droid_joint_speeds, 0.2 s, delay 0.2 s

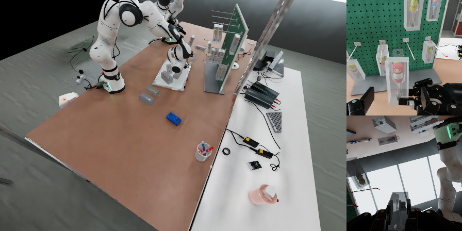R joints 25 30 10 -118 110 106 41, 419 29 251, -15 99 2, -97 -15 21, 26. L joints -11 24 -73 -117 87 90 -124, 364 27 345, 89 15 -44, 15 -99 -2, 77. Camera 851 -1152 876, -24 55 -80, 88 47 6

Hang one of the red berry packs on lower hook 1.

[0.00, -0.01, -0.01, 0.00, 0.00, 0.00, 0.00, 1.00, 0.00, 0.00, 0.00, 0.00, 0.00, 0.00, 0.00, 0.13]
